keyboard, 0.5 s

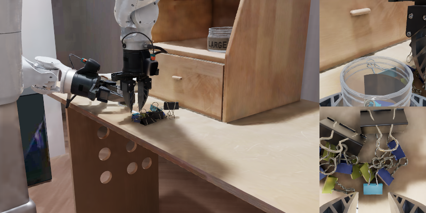R -71 301 961, 0 100 0, -76 0 -65, 28. L -103 288 1035, 96 26 -9, -9 0 -100, 50. Camera 323, 0 29 96, 100 1 0

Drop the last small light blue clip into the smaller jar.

R> a1 f8 x1 L> x41
